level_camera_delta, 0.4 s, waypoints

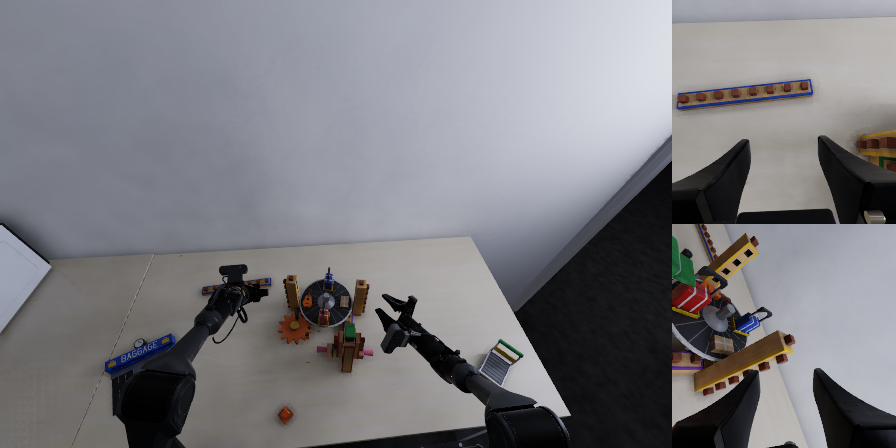R 157 764 405, -58 18 79, 31 -85 42, 45. L -274 828 481, -6 81 59, 99 0 11, 60. Camera 971, 2 72 69, 100 -2 0

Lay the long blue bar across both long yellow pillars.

R504497501500502499499 L452538543503494500501
